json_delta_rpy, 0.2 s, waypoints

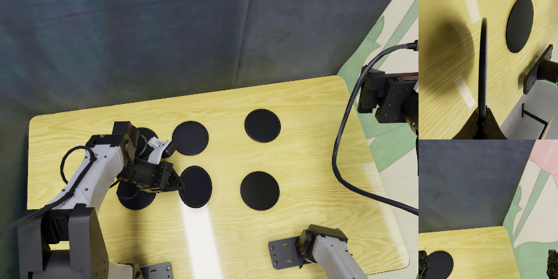R 260 -315 438, 84 -23 -48, -20 -97 12, 93. L 212 69 91, -28 -71 -64, -19 -61 77, 3. Camera 67 22 824, 33 -6 -94, -18 -98 0

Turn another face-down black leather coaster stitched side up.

{"right": {"position": {"x": 0.2, "y": -0.2, "z": -0.1}}, "left": {"position": {"x": 2.5, "y": -35.8, "z": -3.8}, "rotation": {"roll": -0.1, "pitch": -1.7, "yaw": 1.9}, "grip": 0.00}}
